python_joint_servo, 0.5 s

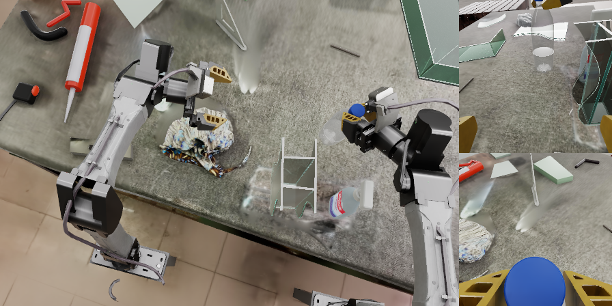R joints 7 90 85 -27 -33 -16, 435 -159 306, 63 64 -43, 69 -72 -5, 36. L joints -2 103 92 -40 72 55, 406 136 284, 16 -96 -24, -99 -14 -9, 93. Camera 52 34 1051, 29 7 -96, 24 -97 0
right.servo_j([0.129, 1.575, 1.488, -0.466, -0.574, -0.272])
right.gripper.move(0.036)
left.servo_j([-0.039, 1.802, 1.612, -0.707, 1.260, 0.965])
left.gripper.move(0.093)

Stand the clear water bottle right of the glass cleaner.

right.servo_j([-0.021, 1.371, 1.300, -0.452, -0.516, -0.236])
right.gripper.move(0.000)
left.servo_j([-0.034, 1.785, 1.593, -0.715, 1.247, 0.974])
left.gripper.move(0.094)
